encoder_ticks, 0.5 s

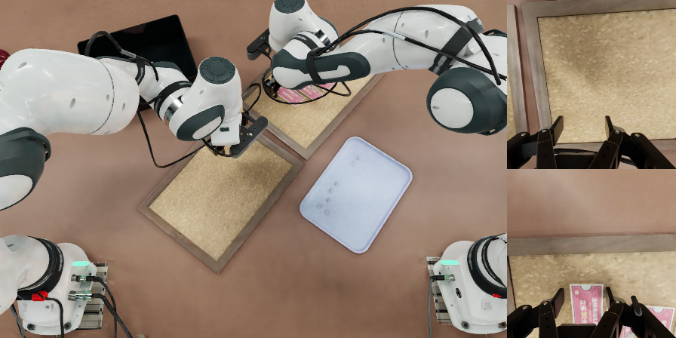R joints 28 52 16 -82 -16 132 1, 545 -62 12, -1 0 -100, 74 -68 -1, 65. L joints -59 22 7 -127 -3 148 81, 339 92 65, 0 0 -100, -75 66 0, 65. Camera -91 12 1038, 34 1 -94, 0 -100 -1
2362,2643,2225,1119,1865,3547,2064,65,1371,2294,2125,607,2015,3733,2969,65

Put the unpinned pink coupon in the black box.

2362,2643,2224,1121,1857,3548,2068,25,1371,2294,2125,607,2015,3733,2969,65
